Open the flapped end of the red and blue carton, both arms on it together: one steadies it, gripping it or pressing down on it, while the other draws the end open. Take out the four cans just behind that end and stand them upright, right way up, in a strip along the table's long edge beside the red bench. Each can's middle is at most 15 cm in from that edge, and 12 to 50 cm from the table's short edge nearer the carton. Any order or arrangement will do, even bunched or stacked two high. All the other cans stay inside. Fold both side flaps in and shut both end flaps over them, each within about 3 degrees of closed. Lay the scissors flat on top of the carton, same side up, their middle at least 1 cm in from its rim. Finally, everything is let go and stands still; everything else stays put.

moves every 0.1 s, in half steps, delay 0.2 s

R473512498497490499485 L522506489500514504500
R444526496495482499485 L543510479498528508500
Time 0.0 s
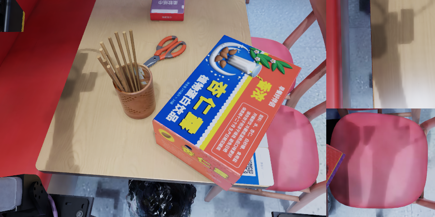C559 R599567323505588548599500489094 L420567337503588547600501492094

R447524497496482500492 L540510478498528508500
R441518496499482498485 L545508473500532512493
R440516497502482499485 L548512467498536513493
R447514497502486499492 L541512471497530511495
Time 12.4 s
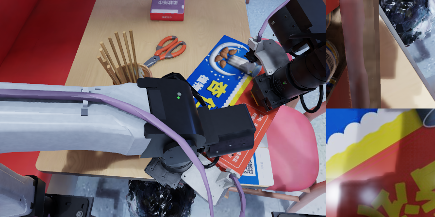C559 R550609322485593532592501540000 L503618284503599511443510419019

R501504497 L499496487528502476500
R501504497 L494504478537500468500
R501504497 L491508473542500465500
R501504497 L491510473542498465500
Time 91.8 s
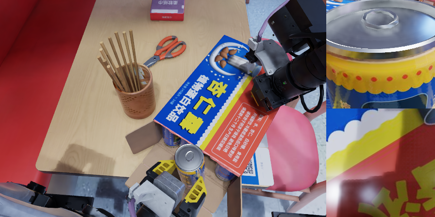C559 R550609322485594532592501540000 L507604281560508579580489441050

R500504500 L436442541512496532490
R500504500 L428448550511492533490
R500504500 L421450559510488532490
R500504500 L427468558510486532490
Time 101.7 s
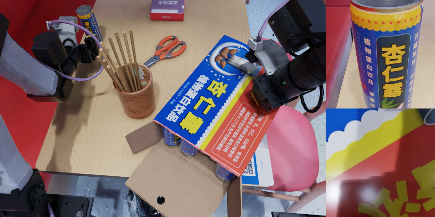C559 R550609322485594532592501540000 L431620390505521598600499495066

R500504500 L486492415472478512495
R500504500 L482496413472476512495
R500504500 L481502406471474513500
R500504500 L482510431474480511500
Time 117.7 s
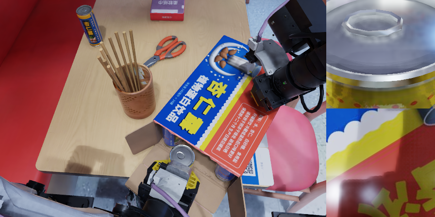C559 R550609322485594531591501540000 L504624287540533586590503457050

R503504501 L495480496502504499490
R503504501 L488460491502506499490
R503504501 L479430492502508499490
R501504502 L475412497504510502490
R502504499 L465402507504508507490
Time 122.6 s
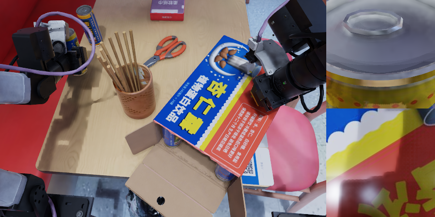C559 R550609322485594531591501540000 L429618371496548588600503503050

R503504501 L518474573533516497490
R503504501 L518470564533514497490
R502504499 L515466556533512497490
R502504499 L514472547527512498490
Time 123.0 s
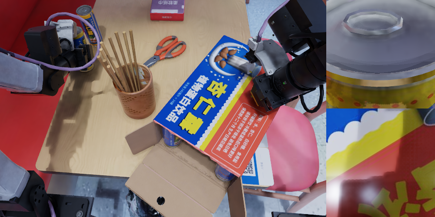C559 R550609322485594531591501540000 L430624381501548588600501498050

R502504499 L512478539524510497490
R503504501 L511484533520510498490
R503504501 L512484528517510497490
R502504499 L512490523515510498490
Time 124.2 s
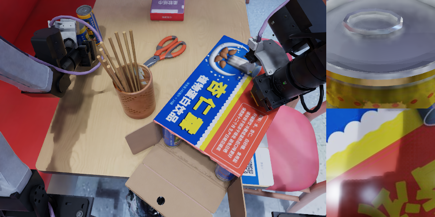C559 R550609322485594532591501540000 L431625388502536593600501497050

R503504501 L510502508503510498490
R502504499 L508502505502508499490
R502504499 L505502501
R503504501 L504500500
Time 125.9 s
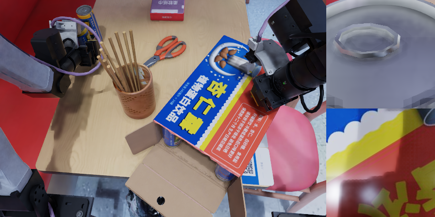C559 R550609322485594532591501540000 L432625389508534594600500492066

R502504499 L493464430494498501500
R503504501 L491466424490496503500
R502504499 L491480415481496504500
R503504501 L489488408478494506495
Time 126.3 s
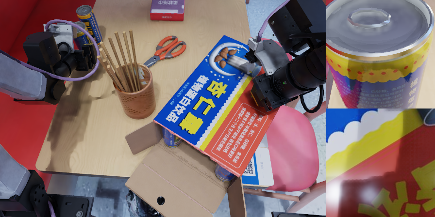C559 R550609322485594532591501540000 L432621381508536593600500492066

R503504501 L491498403475494508495
R502504499 L489510397472492508500
R502504499 L494516394470494509500
R503504501 L498518392471496510500
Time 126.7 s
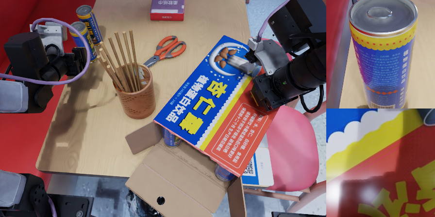C559 R550609322485594532591501540000 L430614369505540592600501494062

R503504501 L500522395471496510500
R502504499 L503524393474498511500
R502504499 L508526393474500511500
R503504501 L506528398476500510500
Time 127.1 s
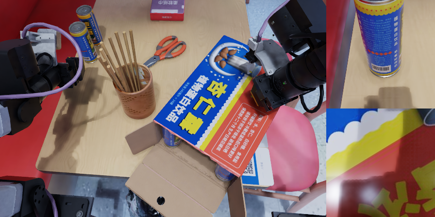C559 R550609322485594532591501540000 L431610355503545589600504495062

R503504501 L513528401476504510500
R502504499 L520530402476506510500
R502504499 L519534411477506509500
R503504501 L526532415477510509500
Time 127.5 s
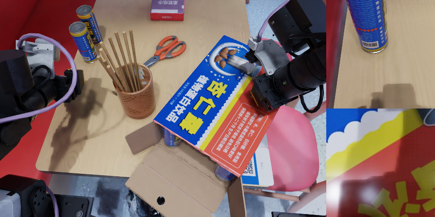C559 R550609322485594532591501540000 L435606342505548588599507490062

R502504499 L530530419479514508500
R503504501 L531524428481516507500
R503504501 L538512435484518505500
R502504499 L545500443487520505500
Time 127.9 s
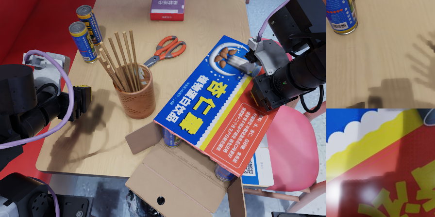C559 R550609322485594532591501540000 L443606331514552584597508479062

R502504499 L551492446490522503500
R502504499 L552486447494522501500
R503504501 L549486450496520500500
R502504499 L552482450496520498500
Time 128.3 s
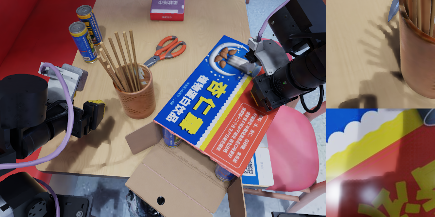C559 R550609322485594532591501540000 L454606322528556578592508461062

R502504499 L530488468499510498500
R502504499 L530490468499508498500
R502504499 L537490464500510496500
R502504499 L552484455501518495500
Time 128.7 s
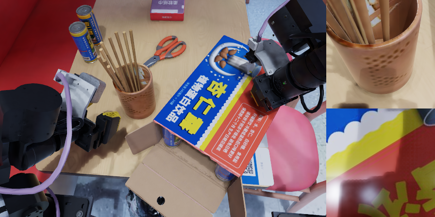C559 R550609322485594532591501540000 L465603314540557572585506447062

R502504499 L537484468501512495500
R502504499 L536482471502510492500
R503504501 L544480469504512488500
R503504501 L560478457505518485500
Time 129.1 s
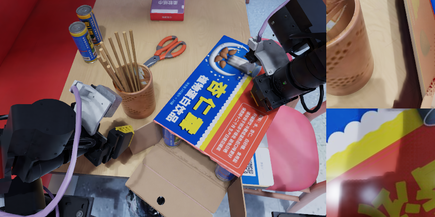C559 R550609322485594532591501540000 L474603306550557565577505437062

R502504499 L544480469504512488500
R502504499 L545484470503510486500
R503504501 L550486467501510483500
R503504501 L562488456500516481500
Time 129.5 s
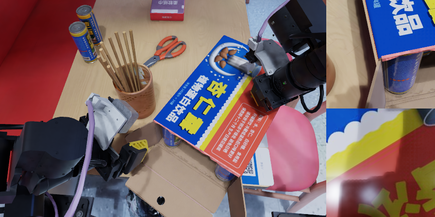C559 R550609322485594532591501540000 L482603299559556558569503427062

R502504499 L546490468501510486500
R502504499 L544500471500508484500
R502504499 L549512468497510483500
R502504499 L555520460497512483500
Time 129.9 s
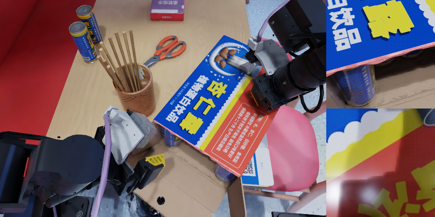C559 R550609322485594532591501540000 L492603292567553551561499421062

R503504501 L559532458494514483500
R502504499 L560536459493516481500
R502504499 L552532466491514482500
R502504499 L554532470490516480500
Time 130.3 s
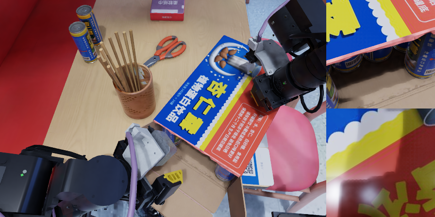C559 R550609322485594532591501540000 L500607286572552545555496417062

R502504499 L558538472490520480500
R502504499 L543530479492518484500
R502504499 L541528487497520483500
R502504499 L541516499502520480500
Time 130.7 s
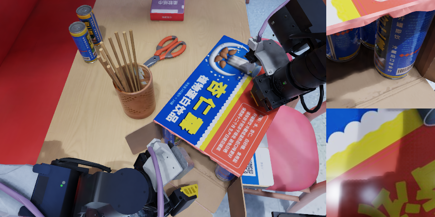C559 R550609322485594532591501540000 L508616282577551538548491413062

R503504501 L536518502504518484500
R502504499 L531512505510520485500
R502504499 L527496507514520480500
R502504499 L525492511516518481500
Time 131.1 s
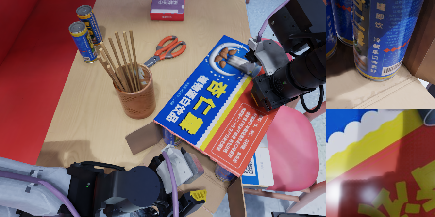C559 R550609322485594532591501540000 L514625281581550530541488410062

R503504501 L519494508516516484500
R502504499 L514488503512512488500
R502504499 L509484504515512486500
R502504499 L507484508517510485500
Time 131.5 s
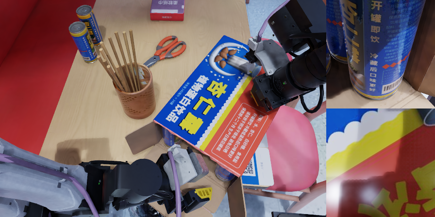C559 R550609322485594532591501540000 L518627283586544527534491406062

R502504499 L505490513520510486500
R503504501 L504490514522510487500
R502504499 L503484510520510486500
R503504501 L502484503514508489500
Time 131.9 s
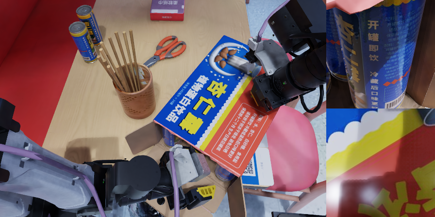C559 R550609322485594532591501540000 L520626284590536526529496404062

R502504499 L497486499508506493500
R502504499 L495490499504504495500
R503504501 L493496500
R503504501 L491500501
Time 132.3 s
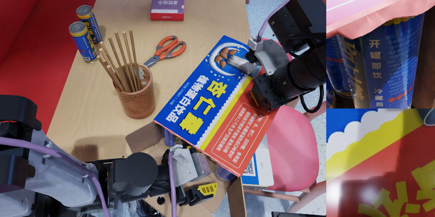C559 R550609322485594532591501540000 L522625285592531525526501403062

R503504501 L491502501
R502504499 L496500500
R502504499
R503504501
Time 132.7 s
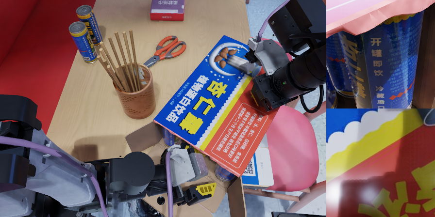C559 R550609322485594532591501540000 L521625285592530524525501403062

R503504501
R502504499 L516494507500498500494
R503504501 L532492514497498499494
R503504501 L532492514
R502504499 L535496512
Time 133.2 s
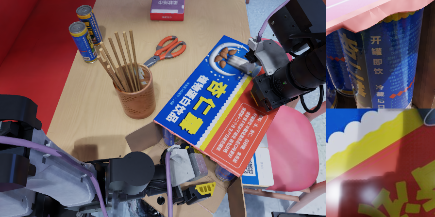C559 R550609322485594532591501540000 L521625285592530524525502403059

R502504499 L530512508496500505500
R503504501 L527512507497500507500
R503504501 L528510509
R503504501 L526508508
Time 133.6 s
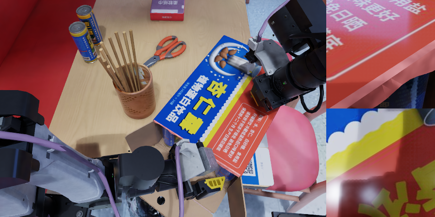C559 R550609322485594532591501540000 L526622287593528525525501403056

R502504499 L527504507
R502504499 L527502507
R503504501 L527500507
R503504501 L528500509
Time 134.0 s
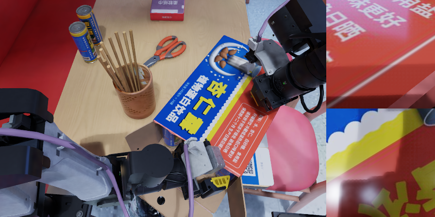C559 R550609322485594532591501540000 L528624288592530524525500403056

R502504499 L525500506
R502504499 L517500506
R503504501 L514498503
R503504501 L511498503499500498478
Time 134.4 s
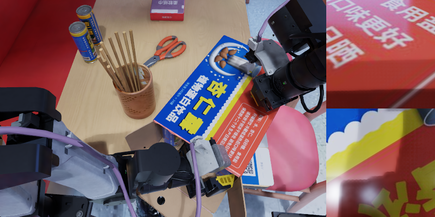C559 R550609322485594532591501540000 L531624289592530524526500403056

R502504499 L511498503499500498478
R502504499 L512498504500498500485
R502504499 L510498505500498500485
R502504499 L510498505499498498485
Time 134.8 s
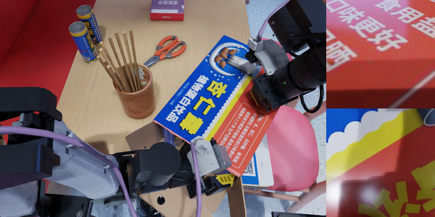C559 R550609322485594532591501540000 L531624288592530523525500403050

R503504501 L509498504
R503504501 L509498504
R503504501 L510498505
R502504499 L510498505
R502504499 L510498505
R502504499 L510498505
R502504499 L510498505
R503504501 L510498505
R502504499 L498496501
R502504499 L487496498
R503504501 L476494496
R503504501 L465494493
R502504499 L458494485500492500490
R502504499 L455492480500486500490
R503504501 L455492476499476498490
R503504501 L454492470499470498490
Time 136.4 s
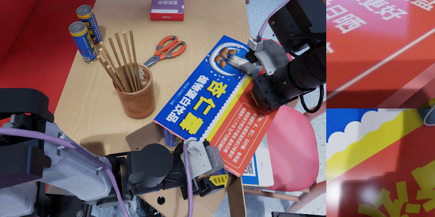C559 R550609322485594532591501540000 L527624288592531525526501403050

R502504499 L465494481498474497490
R502504499 L466494486498474497490
R502504499 L467492492498472497490
R502504499 L463492492498470497490
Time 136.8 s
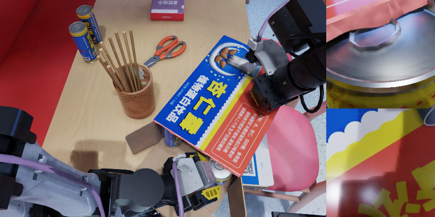C559 R550609322485594532591501540000 L522624282589531533534502406050

R503504501 L470492497498478497490
R503504501 L473492502498478497490
R502504499 L475490501498480497490
R502504499 L473490498501480497490
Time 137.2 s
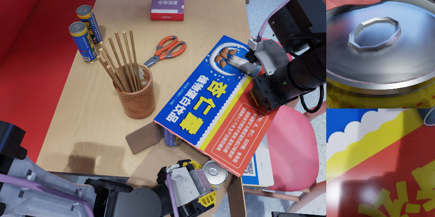C559 R550609322485594532591501540000 L520624280586531540542502409050

R502504499 L472490496500480496490
R502504499 L472490496500480496490
R502504499 L474490499500482496490
R502504499 L479490503500486496490
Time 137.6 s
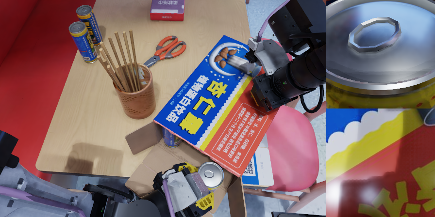C559 R550609322485594532591501540000 L517624278583531546548502412050

R503504501 L484490508500488496490
R503504501 L485490507500490496490
R502504499 L487490505500492496490
R502504499 L487490505501492497490
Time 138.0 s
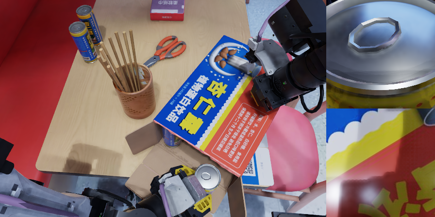C559 R550609322485594532591501540000 L516624278581531549551502414050

R502504499 L490490506501494497490
R502504499 L495490503500496496490
R502504499 L498490501
R503504501 L503490498
